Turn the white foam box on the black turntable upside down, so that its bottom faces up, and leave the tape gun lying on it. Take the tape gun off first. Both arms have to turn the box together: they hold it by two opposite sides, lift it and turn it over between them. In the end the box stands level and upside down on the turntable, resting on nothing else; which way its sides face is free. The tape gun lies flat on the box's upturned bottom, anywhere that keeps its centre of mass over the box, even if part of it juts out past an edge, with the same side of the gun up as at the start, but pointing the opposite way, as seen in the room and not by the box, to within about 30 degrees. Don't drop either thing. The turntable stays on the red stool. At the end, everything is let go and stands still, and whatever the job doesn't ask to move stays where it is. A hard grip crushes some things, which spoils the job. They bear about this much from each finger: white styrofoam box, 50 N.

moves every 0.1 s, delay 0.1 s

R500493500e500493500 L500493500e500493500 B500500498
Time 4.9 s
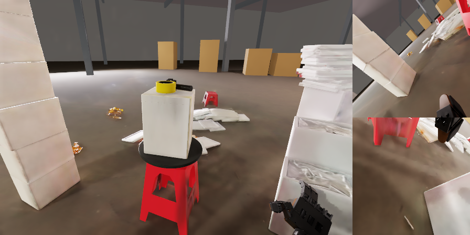C521 R631664396484569571402495482150e634635289 L375695366468541586594506532151e365639273 E500521

R500486500e500486500 L500486500e500486500
R500482500e500482500 L500482500e500482500
R500482500e500482500 L500482500e500482500
R500482500e500482500 L500482500e500482500
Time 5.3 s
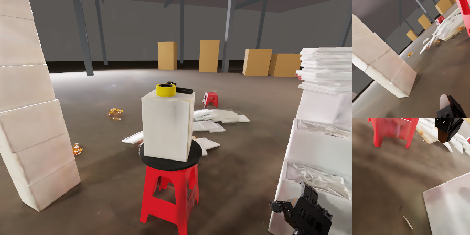C521 R631668396485569571402495483150e633640288 L375699368469541586595506532151e364644274 E500521

R500482500e500482500 L500482500e500482500
R500481500e500482500 L500482500e500482500
R500481500e500482500 L500481500e500482500
R500482500e500482500 L500481500e500482500
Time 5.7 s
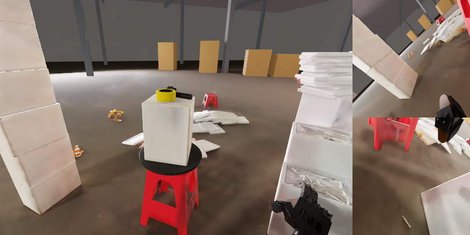C521 R630665397484569571402495482150e633637289 L374696367468541586595506532151e364641274 E500521

R500482500e500482500 L500482500e500482500
R500482500e500482500 L500482500e500482500
R500482500e500481500 L500482500e500482500
R500482500e500482500 L500482500e500482500
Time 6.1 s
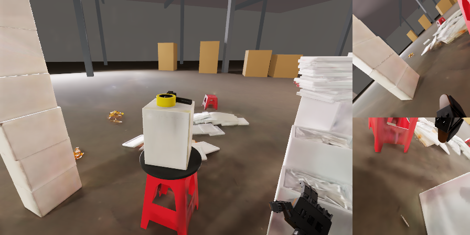C522 R628668398484569570402495482150e631640290 L372699367468541586594506533151e362644273 E500521

R500482500e500482500 L500482500e500482500
R500482500e500482500 L500482500e500482500
R500482500e500482500 L500482500e500482500
R500482500e500482500 L500482500e500482500
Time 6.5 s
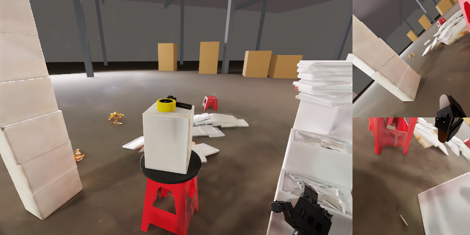C521 R629666397485569571402495483150e630638289 L372697369469541586595506531151e361642276 E500521

R500482500e500482500 L500482500e500482500
R500482500e500482500 L500482500e500482500
R500482500e500482500 L500482500e500482500
R500482500e500482500 L500482500e500482500
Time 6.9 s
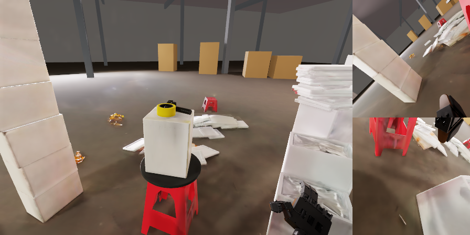C521 R631664394484569571402495483150e633636286 L375695365468541586595506532151e364640272 E500521

R500482500e500482500 L500482500e500482500
R500482500e500481500 L500482500e500482500
R500482500e500482500 L500482500e500482500
R500484500e500484500 L500484500e500484500
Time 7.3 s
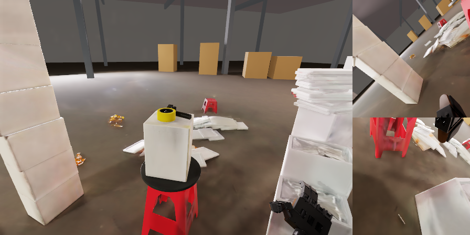C521 R631668395485569571402495483150e632640287 L375699367469541586595506531151e364645274 E500521

R500491500e500491500 L500491500e500491500
R500497500e500497500 L500497500e500497500
Re500499500 Le500499500
Re500499500 Le500499500
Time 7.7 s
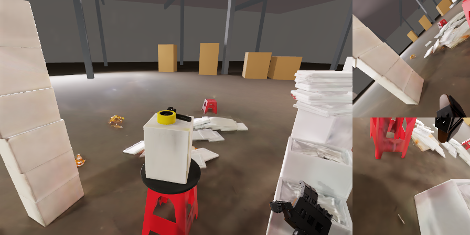C521 R627665394484569570402495482150e629637286 L371696364468541586594506532151e361641271 E500523

Re500499500 Le500499500
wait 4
E500625
E500625
E500583
E500524
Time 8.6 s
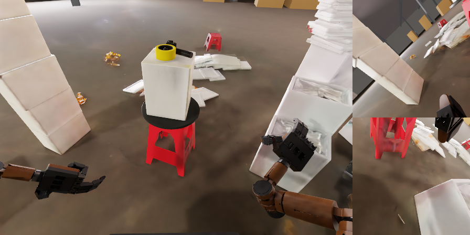C541 R630659395484569571402495482150e632631288 L374690366468541586594506532151e363635272 E500542

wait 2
B505498501
B509496503
B513494504
B517492505
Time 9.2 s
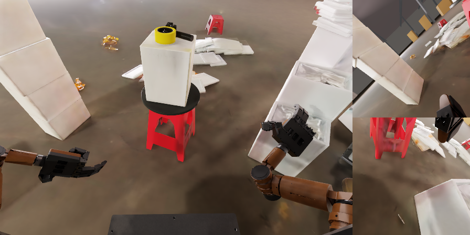C545 R630658395484569571402495482150e632630288 L374689366468541586594506532151e364634272 E500546

B519491505
B520490506
B520490506
B520490506
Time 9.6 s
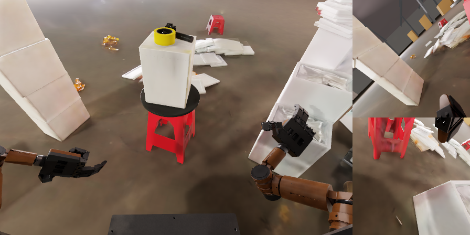C546 R629659394485569571402495483150e630630286 L372690366469541586595506531151e362635273 E500546

B520490507
B520490507
B520490507
B520490507
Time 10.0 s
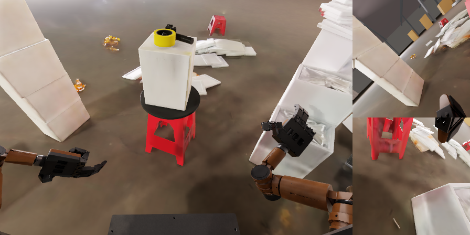C546 R631658392484569571402495483150e633629284 L375689363469541586595506532151e365634270 E500546

B520490507
B520490507
B520490507
B520490507
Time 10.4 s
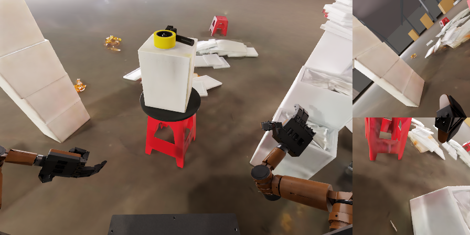C546 R631659398485569571401495483150e632630291 L375690371469541586595506531151e363635278 E500546

B520490507
B520490506
B520490506
B520490507
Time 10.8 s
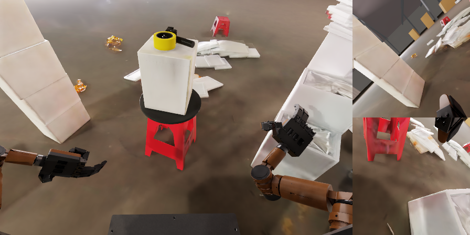C546 R632657397485569571402495483150e633629289 L376688369469541586595506531151e365633276 E500546

B520490507
B520490507
B520490507
B520490507
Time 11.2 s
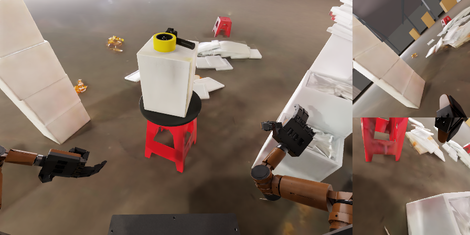C546 R627663395484569571402495482150e629634287 L370694366468541586595506532151e360639272 E500546

B520490507
B520490506
B520490506
B520490507
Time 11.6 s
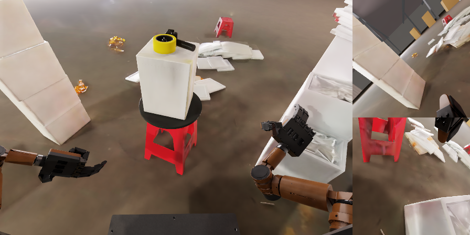C546 R628661394485569571402495483150e630633286 L372692366469541586595506531151e361637273 E500546

B520490507
B520490507
B520490507
B520490507
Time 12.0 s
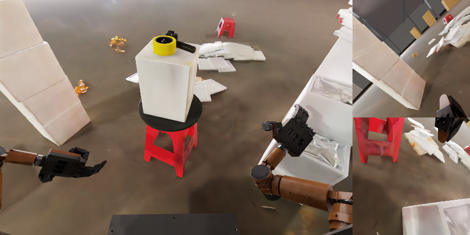C545 R627662394485569571402495483150e629633286 L371693367469541586595506531151e360638273 E500546

B520490507
B520490507
B520490507
B520490507
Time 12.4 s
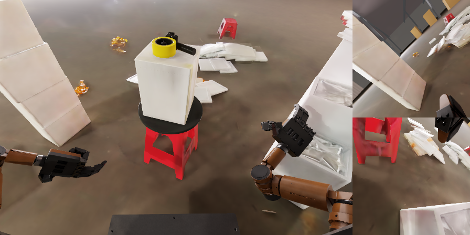C546 R631662390485569571401495484150e632634283 L375693366470541586595506530151e363638272 E500546

B520490507
B520490507
B520490507
B520490506
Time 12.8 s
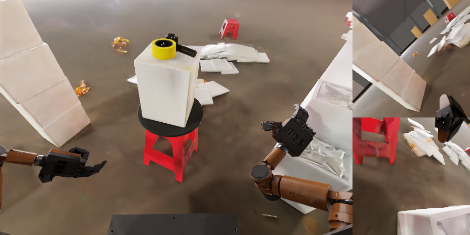C546 R625661393485569571401495483150e626632286 L369692366469541586595506531151e357637273 E500546

B520490507
B520490507
B520490507
B520490507
